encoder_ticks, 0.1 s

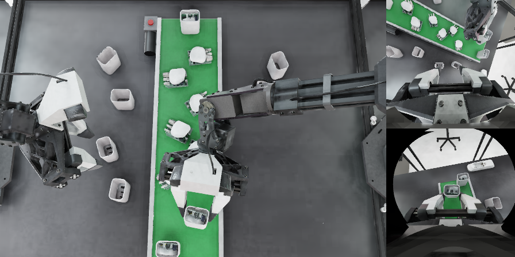R joints -8 25 10 -124 -67 65, -111 -19 105, -75 14 -64, 18 98 0, 42. L joints -1 -27 47 0 41 -25, -5 165 165, -1 -48 -88, -91 -35 20, 56. Camera -155 -24 817, 28 2 -96, 0 -100 -2
1958,2337,2158,639,1290,2789,42,2036,1742,2582,2048,2518,1764,56

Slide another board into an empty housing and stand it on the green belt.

2011,2384,2088,550,1259,2807,0,1999,1793,2504,2051,2749,1680,56
